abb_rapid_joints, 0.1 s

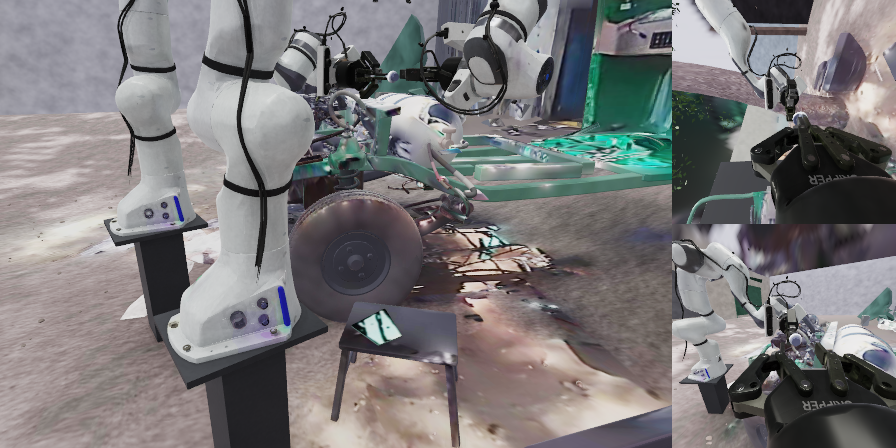R joints 6 9 -15 -122 85 80 48, 530 -103 744, -3 100 0, 100 3 0, 55. L joints -31 4 26 -128 -97 97 40, 523 -7 736, 7 -100 -2, -1 1 -100, 4. Camera -251 -892 761, 54 77 -35, 82 -57 0
T_ROB_R: MoveAbsJ [5.6,9.0,-15.1,-121.6,84.6,80.3,48.1], vmax, fine, tool0;
T_ROB_R: g_MoveTo 55.3;
T_ROB_L: MoveAbsJ [-31.3,3.9,26.0,-128.3,-96.6,96.6,40.3], vmax, fine, tool0;
T_ROB_L: g_MoveTo 3.6;

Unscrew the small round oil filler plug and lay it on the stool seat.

T_ROB_R: g_MoveTo 55.5;
T_ROB_L: MoveAbsJ [-31.7,5.9,25.2,-125.8,-97.2,95.2,40.3], vmax, fine, tool0;
T_ROB_L: g_MoveTo 0.0;
